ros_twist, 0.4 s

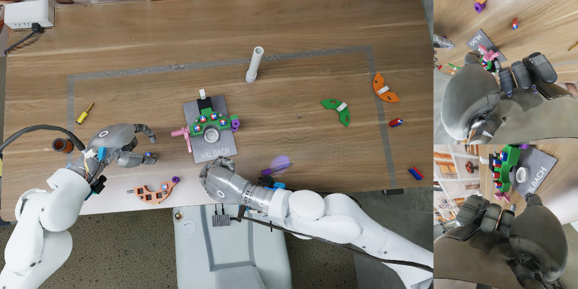R 405 22 121, 69 1 -73, -24 -94 -23, 31, tips -56 -140 236, -54 -179 234, -27 -142 136, -6 -143 132, 16 -145 128. L 464 183 179, -21 -44 -87, 94 15 -30, 40, tips -51 144 228, -50 194 228, -21 153 128, -1 156 123, 20 157 118. Camera 347 29 888, 16 -2 -99, -11 -99 0

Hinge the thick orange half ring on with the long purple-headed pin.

right_twist: {linear: {x: -0.018, y: -0.062, z: -0.021}, angular: {x: 0.13, y: 0.22, z: -0.45}}
right_gripper: {position: 0.034}
right_thumb: {thumb_x: 0.000, thumb_y: 0.000, thumb_z: 0.000}
right_index: {index_x: 0.000, index_y: 0.000, index_z: 0.000}
right_middle: {middle_x: 0.000, middle_y: 0.000, middle_z: 0.000}
right_ring: {ring_x: 0.000, ring_y: 0.000, ring_z: 0.000}
right_little: {little_x: 0.000, little_y: 0.000, little_z: 0.000}
left_twist: {linear: {x: -0.089, y: 0.044, z: 0.010}, angular: {x: 0.21, y: -0.39, z: -0.25}}
left_gripper: {position: 0.049}
left_thumb: {thumb_x: -0.002, thumb_y: -0.004, thumb_z: 0.001}
left_index: {index_x: -0.002, index_y: 0.005, index_z: 0.001}
left_middle: {middle_x: 0.000, middle_y: 0.000, middle_z: 0.000}
left_ring: {ring_x: 0.000, ring_y: 0.000, ring_z: 0.000}
left_little: {little_x: 0.000, little_y: 0.000, little_z: 0.000}
